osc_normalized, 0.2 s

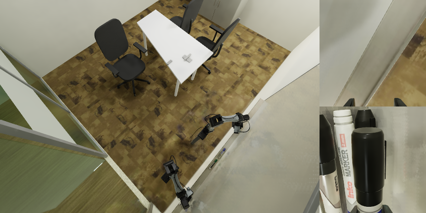R 266 -384 65, 48 1 -88, 87 -4 48, 15. L 221 500 163, 47 -4 -88, -78 -49 -39, 27. Camera -92 -374 1735, -27 29 -92, 72 69 0

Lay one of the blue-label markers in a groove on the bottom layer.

[0.002, -0.001, -0.038, 0.003, -0.003, -0.006, 0.80, 0.000, 0.000, 0.000, 0.000, 0.000, 0.000, 0.44]
